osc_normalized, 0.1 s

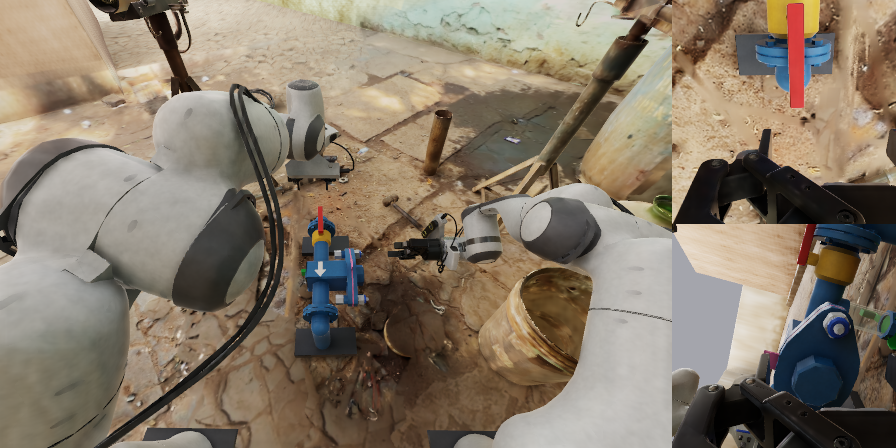R 553 -189 197, -4 100 3, 26 4 -96, 87. L 694 72 347, 11 2 -99, -2 100 1, 87. Camera 60 -12 919, 64 1 -76, 1 -100 -1

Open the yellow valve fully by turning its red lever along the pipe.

[0.000, 0.000, 0.000, 0.000, 0.000, 0.000, -0.99, 0.000, -0.001, 0.002, 0.000, 0.000, 0.000, -1.00]
